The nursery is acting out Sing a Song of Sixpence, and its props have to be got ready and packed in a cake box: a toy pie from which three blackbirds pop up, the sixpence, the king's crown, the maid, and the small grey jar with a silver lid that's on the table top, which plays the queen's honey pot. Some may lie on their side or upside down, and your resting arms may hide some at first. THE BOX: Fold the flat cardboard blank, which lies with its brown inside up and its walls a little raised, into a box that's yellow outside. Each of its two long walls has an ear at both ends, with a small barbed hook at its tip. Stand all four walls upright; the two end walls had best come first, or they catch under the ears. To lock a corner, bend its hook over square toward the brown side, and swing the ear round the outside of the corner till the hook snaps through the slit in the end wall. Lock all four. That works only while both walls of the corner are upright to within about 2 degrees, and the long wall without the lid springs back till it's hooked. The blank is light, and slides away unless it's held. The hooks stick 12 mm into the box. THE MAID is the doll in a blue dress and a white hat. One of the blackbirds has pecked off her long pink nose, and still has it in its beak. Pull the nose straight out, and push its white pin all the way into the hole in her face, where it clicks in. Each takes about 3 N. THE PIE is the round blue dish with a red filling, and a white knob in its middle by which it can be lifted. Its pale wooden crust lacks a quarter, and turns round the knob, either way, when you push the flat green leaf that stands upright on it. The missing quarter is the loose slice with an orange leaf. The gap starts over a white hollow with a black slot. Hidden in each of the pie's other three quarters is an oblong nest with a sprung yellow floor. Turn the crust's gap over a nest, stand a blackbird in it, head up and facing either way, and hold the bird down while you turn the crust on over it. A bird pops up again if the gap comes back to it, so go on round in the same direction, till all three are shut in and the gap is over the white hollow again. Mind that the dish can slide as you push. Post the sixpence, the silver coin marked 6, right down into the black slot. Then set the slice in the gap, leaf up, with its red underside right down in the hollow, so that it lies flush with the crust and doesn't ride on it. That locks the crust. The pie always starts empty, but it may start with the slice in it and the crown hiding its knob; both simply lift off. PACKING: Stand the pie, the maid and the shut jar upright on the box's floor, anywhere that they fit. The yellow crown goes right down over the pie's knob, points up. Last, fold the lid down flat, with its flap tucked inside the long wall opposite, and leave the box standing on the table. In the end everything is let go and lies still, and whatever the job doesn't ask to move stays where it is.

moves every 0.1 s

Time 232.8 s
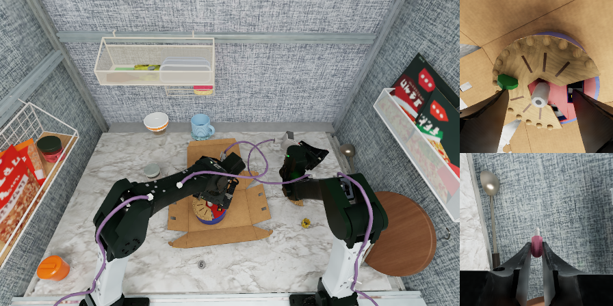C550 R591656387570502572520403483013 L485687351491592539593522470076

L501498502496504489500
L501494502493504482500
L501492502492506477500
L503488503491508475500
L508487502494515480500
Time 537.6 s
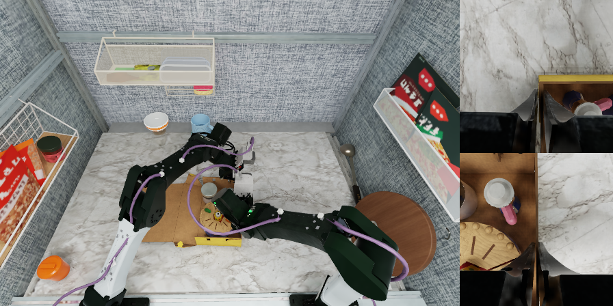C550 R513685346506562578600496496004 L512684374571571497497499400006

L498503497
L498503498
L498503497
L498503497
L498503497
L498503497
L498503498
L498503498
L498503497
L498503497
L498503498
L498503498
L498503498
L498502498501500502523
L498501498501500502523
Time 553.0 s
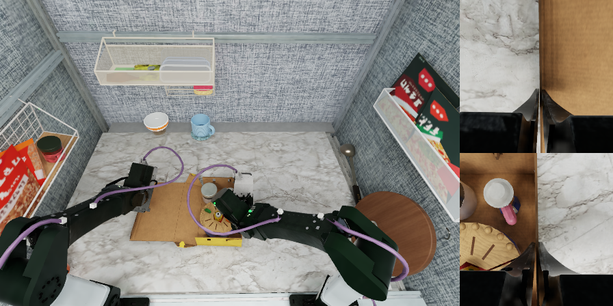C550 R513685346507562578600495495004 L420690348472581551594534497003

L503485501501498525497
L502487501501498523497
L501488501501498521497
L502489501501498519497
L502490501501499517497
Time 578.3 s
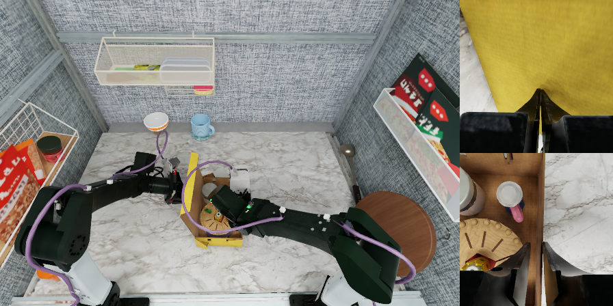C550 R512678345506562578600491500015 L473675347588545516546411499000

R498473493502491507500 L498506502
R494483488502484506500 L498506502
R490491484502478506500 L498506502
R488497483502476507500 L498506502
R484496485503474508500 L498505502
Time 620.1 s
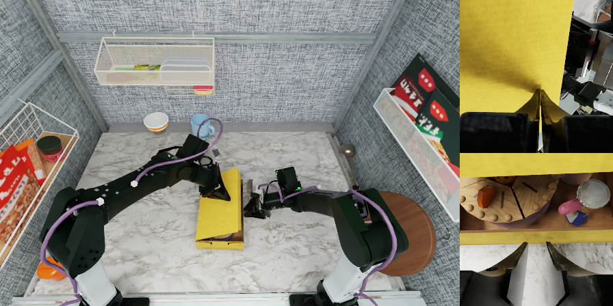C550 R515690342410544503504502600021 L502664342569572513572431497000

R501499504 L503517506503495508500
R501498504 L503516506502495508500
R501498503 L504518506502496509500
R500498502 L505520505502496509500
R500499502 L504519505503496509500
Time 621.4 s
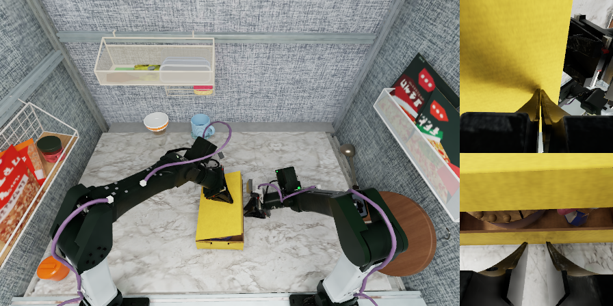C550 R515690343410544503504502600021 L504668342563576513577436498000

R500498501 L500510505503496505500
L500510505502497504500
L499509505502497503500
L499509505502497503500
L499509505502497503500
L499509505502497503500
L499509505502497503500
L499509505502497503500
L499509505502498503500
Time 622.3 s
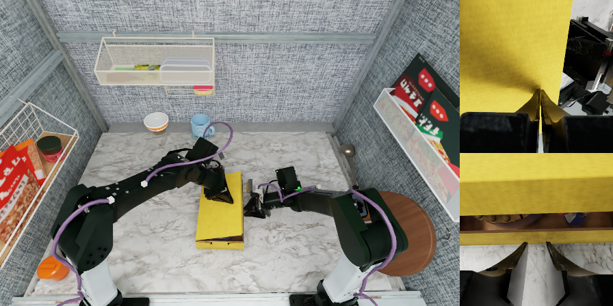C550 R515690343410544503504502600021 L505669343562577515578438498000

L499508504501498503500
L498506504
L498504503
L497503503
L497503503
L497503503
L497503503
L497503503
L497503503
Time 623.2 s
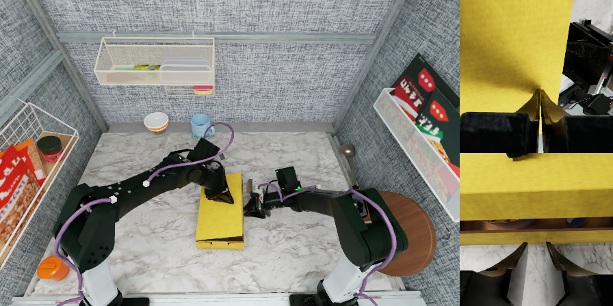C550 R515690343410544503504502600021 L505670343561578515579439499000

L498503503
L498501501
L498501501
R503496499 L498501501
R506493497 L498501501
R506487496 L498501501
R506483496 L498501501
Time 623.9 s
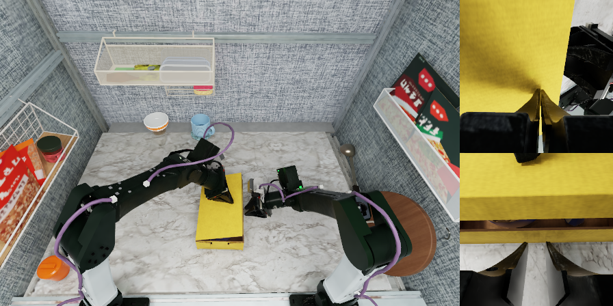C550 R516688343410544504504500600021 L505670344560578516580439499000

R504480497
R503479497
R503480496497500500500
R503481495496500500500
R501486494496500500500
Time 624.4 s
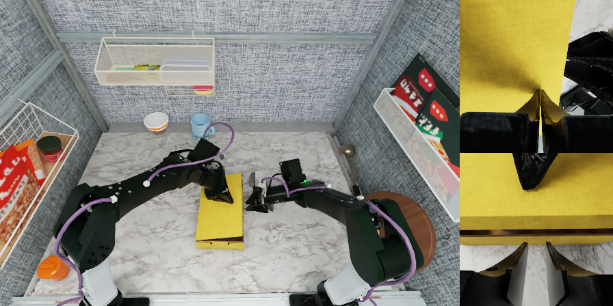C550 R516679343410543505504498600021 L505670344560578516580440499000

R498491495496500500500
R496497495496500500500
R493501495496500500500
R492502497496501500500
R489502497497501500500
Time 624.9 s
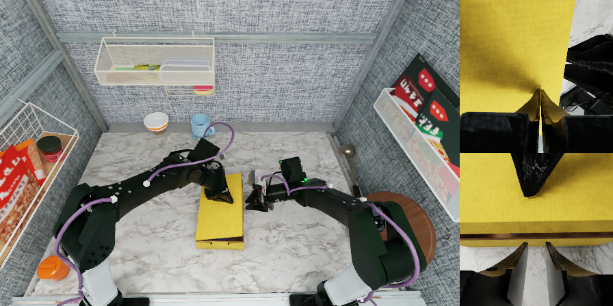C550 R515677343410544505504499600021 L505670344560578516580440499000

R491502498
R494502498
R497503498497501500500
R498504497497500500500
R498504496497500500500
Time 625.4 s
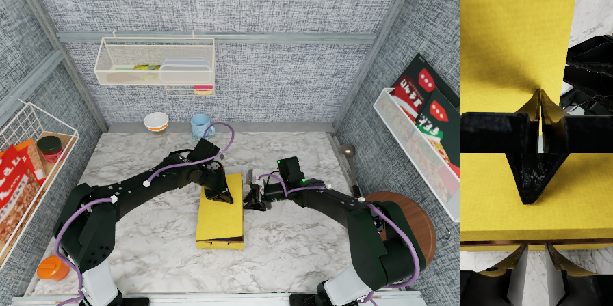C550 R513677343410543505505498600021 L505670344560578516580440499000

R498504496497500500500
R498504496497500500500
R498504496497500500500
R498504496
R498504496
R498504496
R498504497
R499504497
R500504498
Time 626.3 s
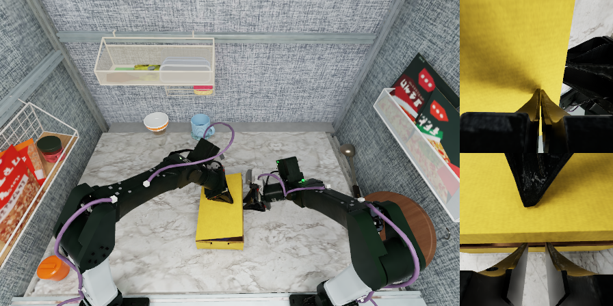C550 R513677343410543505505500600021 L505670344560578516580440499000

R501504498
R501504498
R501504498
R501504498
R501504498
R501504498
R501504498
R501504498
R500504498
R500503499
hold
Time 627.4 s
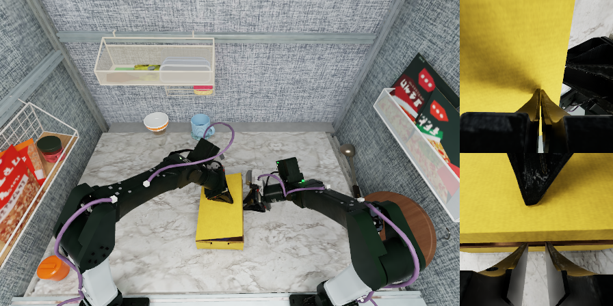C550 R513677342410543504505500600021 L505670344560578516580440499000

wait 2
R499503500
R499504500
R498504500
R497504500
R497504501
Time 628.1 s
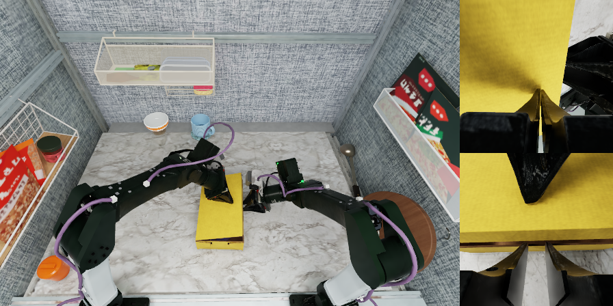C550 R513678342410543504505501600021 L505670344560578516580440499000

R497505501
R497507500
R497509500
R498509499
R498509499
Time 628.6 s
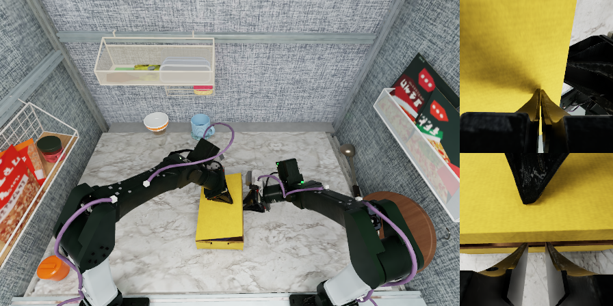C550 R513678343410542505505500600021 L504671344559579516580440499000

R499509499
R501509499
R502509498
R502509498
R503509498
R504509498
R505509498
R506509498
R506509498
R505509497
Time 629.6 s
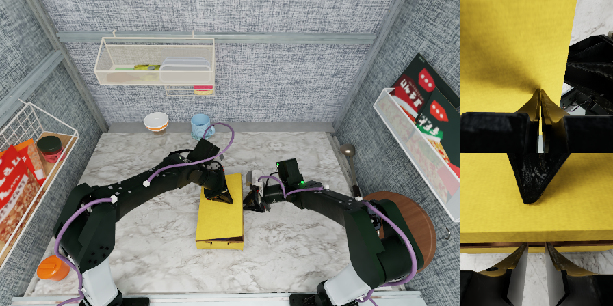C550 R513678343409542504504499600021 L504671344559579516580440499000

R505509497498500498500
R505509497497500498500
R505509497497500498500
R504509497497501498500
R505509497497501498500
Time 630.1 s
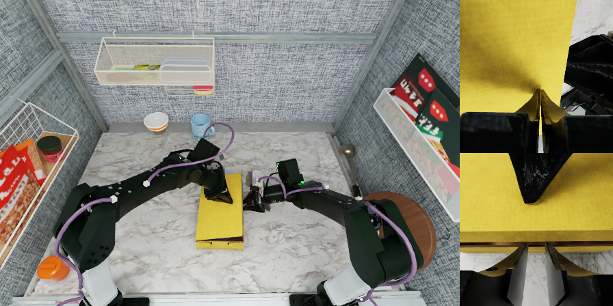C550 R513678343409542504504498600021 L504671344559579516580440499000

R505509497497501498500
R505509497497501498500
R505509497497501498500
R505509497497501498500
R504508497497501498500
R504508497497501497500
R504508497496501497500
R504508497496501497500
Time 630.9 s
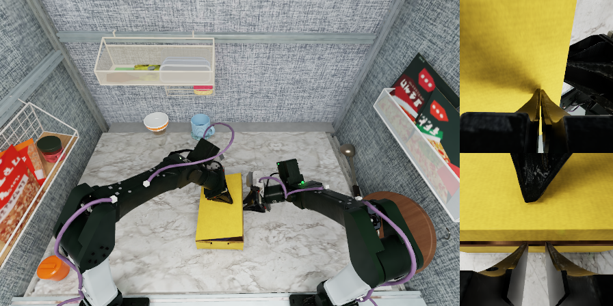C550 R513678343409541504503498600021 L504671344559579516580440499000

R504508498497501497500
R505507498497502497500
R506507498497502497500
R506507498497502497500
R507507498497502497500
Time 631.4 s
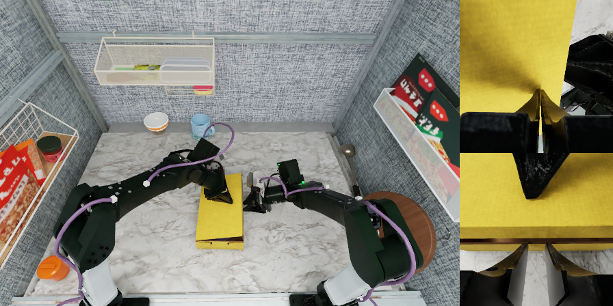C550 R514680342410543503504500600021 L504671344559579516580440499000

R506505498497501498500
R504497503
R503493505
R501491506504500501500
R500490506504500501500
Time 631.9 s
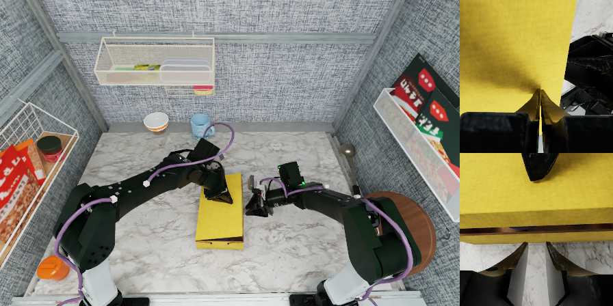C550 R516683340411545502505505600021 L504671344559579516580440499000

R499490507504500501500
R499490507504500501500
R499490507505500501500
R499489507505500501500
R499489507505500502500
R498489507505500502500
R498489507505500502500
R498489507505500502500
R498489507505500502500
R498489507505500502500
R499489507505500502500
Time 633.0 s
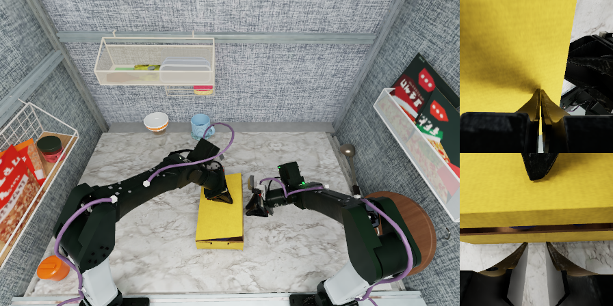C550 R516683340411545502505505600021 L504671344559579516580440499000

R499490506504500502500
R499490505504500501500
R499490505503500501500
R498490505503500501500
R498490505503500501500
R498491505503500501500
R499491505503500501500
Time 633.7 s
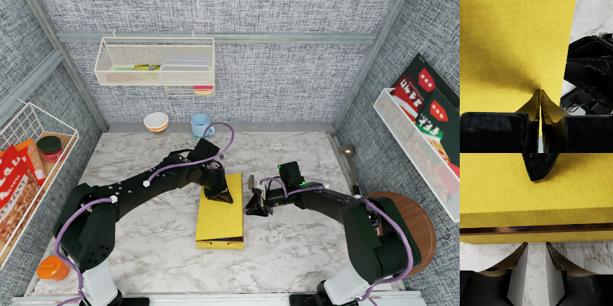C550 R516683341411545502505504600021 L504671344559579517580440499000

R499491505503500501500
R498490505503500501500
R498491504503500501500
R499491505503500501500
R499490505503500501500
R499491505503500501500
R498491505503500501500
R498490505503500501500
R498491505503500501500
R499491505503500501500
R501487504503500501500 L501501499
R502483504503500501500 L501502499
R503482504503500501500 L501503499
R503480505504499503500 L501504499
R502480505504499505500 L502505499
R500482504504498508500 L502506499
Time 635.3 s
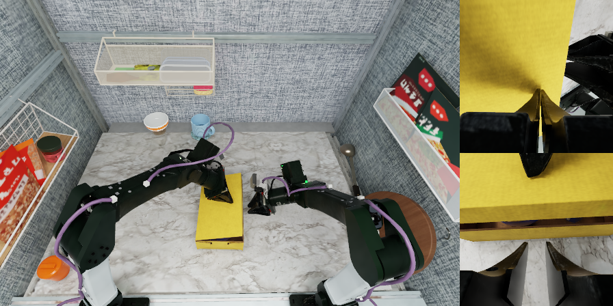C550 R518682341411545504506504600021 L504671344559579517580440499000

R497481502504498511500 L502507500
R495482501504497514500 L503508499
R495485499503497515500 L503510499
R495485499502497515500 L503511499
R494486500502497516500 L504512499
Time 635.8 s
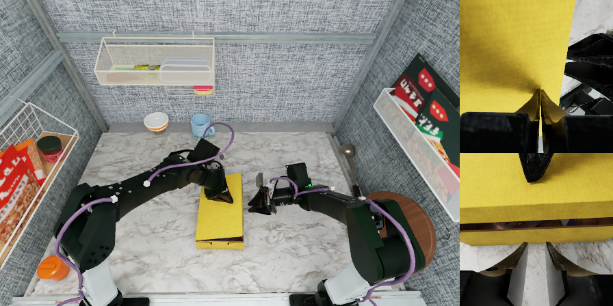C550 R518679342406534505506502600021 L504671344560579517580440499000

R494487500502497516500 L503511499
R495489499501497516500 L503511499
R495491500501497512500 L503510499
R496491500501497509500 L503510499
R496491501501497506500 L502509499
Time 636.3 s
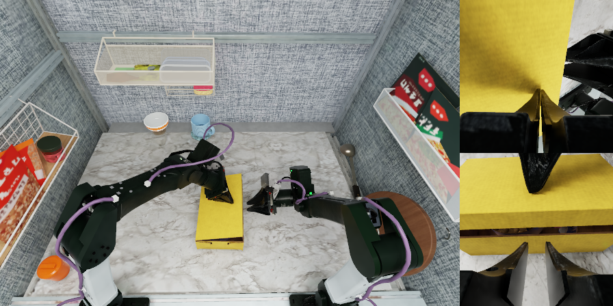C550 R517678342403522505505500600021 L505671344560578517580439499000

R497493499500497504500 L502509499
R498496498499497503500 L502509499
R499498498498498502500 L502509499
R499498498498498502500 L502509499
R499498498498498502500 L502509499
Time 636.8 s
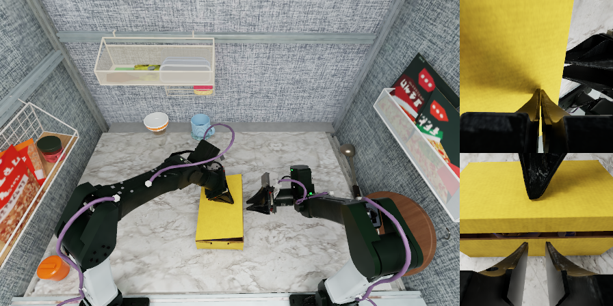C550 R516677342402521505504499600021 L505672344560578517579439499000

R499498498498498502500 L501507499
R499498498498498502500 L501504499
R499498498498498502500 L500502499
R499498498498498502500 L500502499
R499498499 L500502499
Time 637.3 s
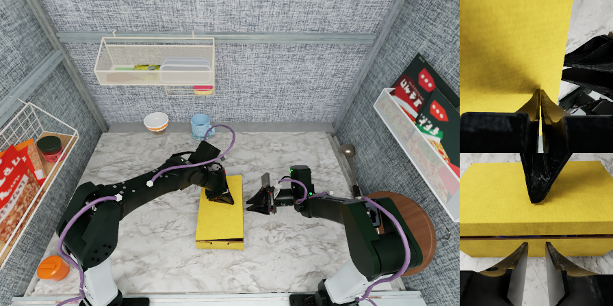C550 R516677342402520503503500600021 L505673344560578516579439499000

L500502499
R500498501 L500502499
R500498502 L500502499
R500498502
R499498502 L500501498
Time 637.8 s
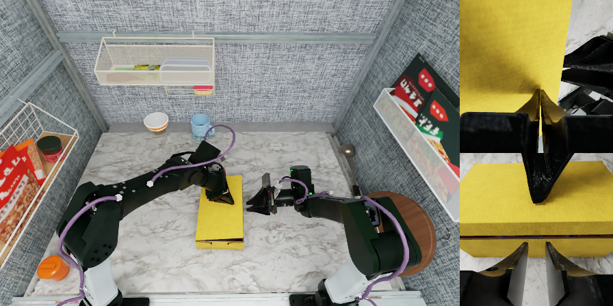C550 R516677342402519502503501600021 L505673344560578517579439499000

R499497502
R499497502
R499497502
R499497502
R499497502
R499497502
R499497502
R499497502
R499498501
hold
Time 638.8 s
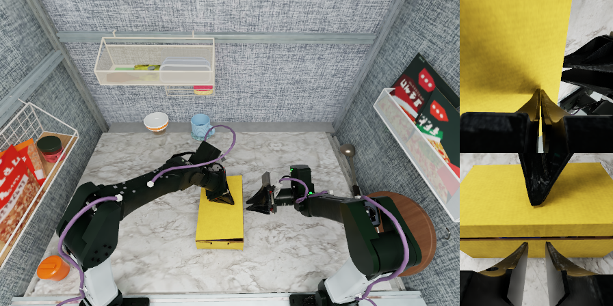C550 R516676342402519503503501600021 L505674344560579517580440499000

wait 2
R498500500
R496499500
R495499500
R494499501
R493499501
R492500501
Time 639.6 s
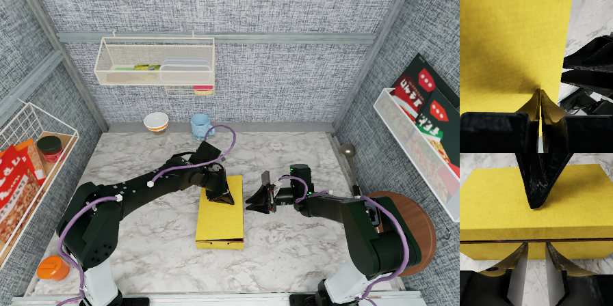C550 R515676342402518502503503600021 L505674344560579517580440499000

R491501501
R492502501
R492503501
R492504502
R494505502502502498500
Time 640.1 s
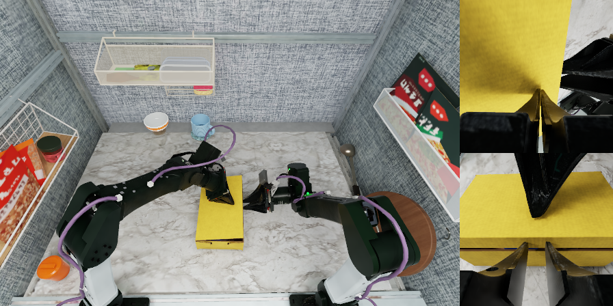C550 R513674342401517501502503600021 L505674344560579517580440499000

R496506502502502498500
R496506502503502498500
R496506501503502498500
R496506501503502498500
R496506501503501498500
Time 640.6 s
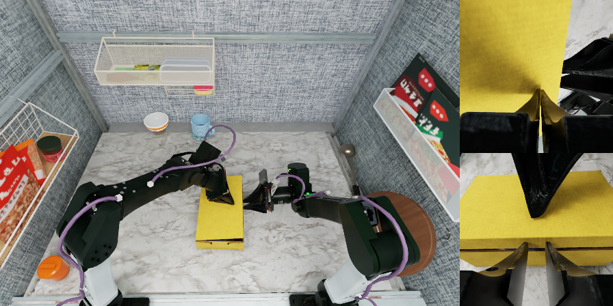C550 R513674342401517502503504600021 L505674344560579517580440499000

R496506501503501498500
R496506501503501498500
R496506501503501498500
R496506501503501498500
R496506501503501498500
R496506501503501498500
R496506501503501498500
R496506501503501498500
R497504500503501499500
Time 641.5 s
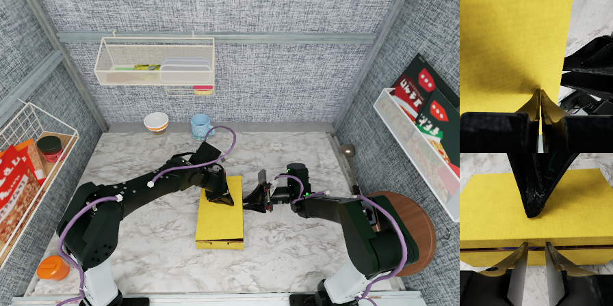C550 R513675343402518503503503600021 L505674344559579516580440499000

R498503499 L501498502
R498503499 L501498502
R498503499 L501498502
R498503499 L501498502
R498503498 L501498502
